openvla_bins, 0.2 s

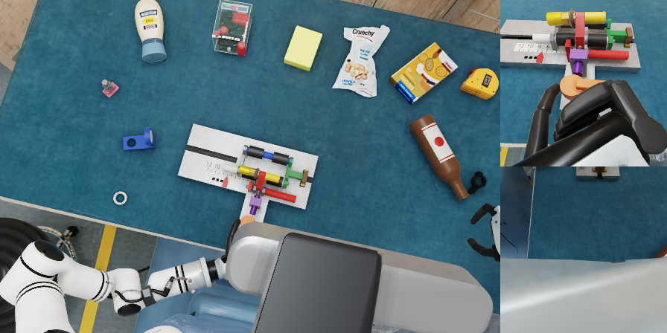R 442 129 926, -55 1 83, 26 -95 18, 27, tips -31 80 135, -35 122 134, -30 80 72, -46 83 67, -64 89 60. L 8 138 1057, 16 -65 74, 98 20 -3, 66, tips 36 62 138, 39 141 136, 32 81 71, 49 85 65, 65 90 57. Camera 1125, 0 -19 -98

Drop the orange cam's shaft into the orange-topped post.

128 128 128 128 128 128 80 128 128 128 128 128 128 128 128 128 128 128 128 128 128 128 128 128 128 128 128 128 55 128 128 128 128 128 128 128 128 128 128 128 128 128 128 128
